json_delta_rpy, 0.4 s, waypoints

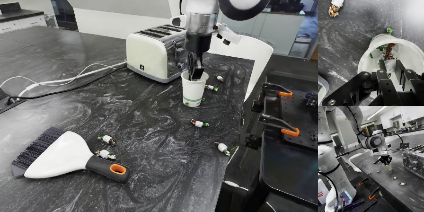R 441 38 82, 0 0 -100, -46 89 0, 20. Camera 305 581 385, 35 -73 -59, -90 -43 0

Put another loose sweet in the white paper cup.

{"arm": {"position": {"x": -2.8, "y": 1.7, "z": 40.8}, "rotation": {"roll": -0.2, "pitch": 0.3, "yaw": -5.3}, "grip": 0.40}}
